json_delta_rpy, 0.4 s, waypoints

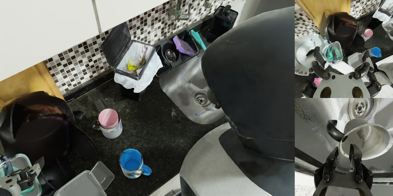R 307 -407 118, -5 1 -100, 92 -38 -5, 35. L 353 440 495, 75 -31 -59, -39 -92 -1, 121. Camera 22 272 1107, 42 -30 -86, -58 -81 0

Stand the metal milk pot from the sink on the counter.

{"right": {"position": {"x": -1.6, "y": 1.1, "z": -17.0}, "rotation": {"roll": 0.5, "pitch": 0.5, "yaw": 0.0}, "grip": 0.00}}
